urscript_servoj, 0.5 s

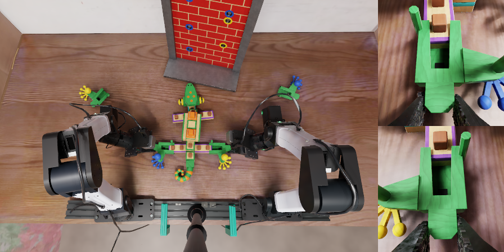R joints 2 91 35 -32 -46 -88, 214 -125 32, 0 70 -71, 100 0 -1, 22. L joints 8 100 43 -47 46 109, 220 165 29, -5 -72 -69, -100 7 0, 21. Camera 0 21 873, 34 1 -94, 0 -100 -1
servoj([0.0401, 1.5886, 0.6112, -0.5588, -0.8004, -1.5276]) # right
rq_move(196) # right
servoj([0.1443, 1.7433, 0.7479, -0.8202, 0.8066, 1.8966]) # left
rq_move(197) # left

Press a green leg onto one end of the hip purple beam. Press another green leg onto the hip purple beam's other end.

servoj([0.1635, 1.5523, 0.5715, -0.4329, -0.7936, -1.3375]) # right
rq_move(227) # right
servoj([0.0403, 1.6609, 0.6818, -0.6938, 0.8100, 1.7150]) # left
rq_move(226) # left
